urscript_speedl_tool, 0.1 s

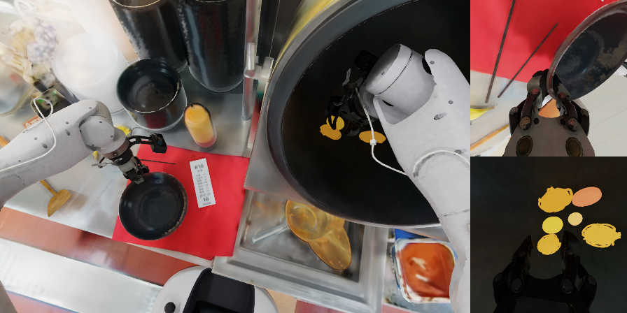R 251 582 291, -5 97 25, 88 16 -44, 57. L -285 796 187, 20 91 -36, 44 -41 -80, 6. Camera 872, 0 95 32, 100 0 0

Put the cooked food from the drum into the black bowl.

speedl(in_tool([0.000, 0.000, 0.000, 0.00, 0.00, 0.00]), a=5) # right
rq_move(136) # right
speedl(in_tool([0.000, 0.000, 0.000, 0.00, 0.00, 0.00]), a=5) # left
rq_move(255) # left
